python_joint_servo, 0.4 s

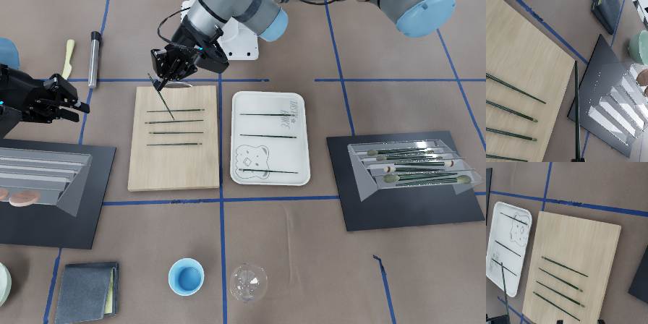R joints 58 -77 98 -47 154 56, 459 -311 219, -14 55 -82, 20 -79 -57, 35. L joints -16 -136 -92 -129 -86 252, 363 -152 186, 32 -62 -72, 32 -64 70, 3. Camera 847 -13 808, -40 8 -91, 6 100 6
right.servo_j([1.021, -1.345, 1.719, -0.816, 2.680, 0.982])
right.gripper.move(0.035)
left.servo_j([-0.286, -2.378, -1.611, -2.247, -1.498, 4.404])
left.gripper.move(0.003)

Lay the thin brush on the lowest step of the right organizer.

right.servo_j([0.869, -1.196, 1.779, -1.120, 2.536, 0.832])
left.servo_j([-0.286, -2.378, -1.611, -2.247, -1.498, 4.403])
left.gripper.move(0.000)
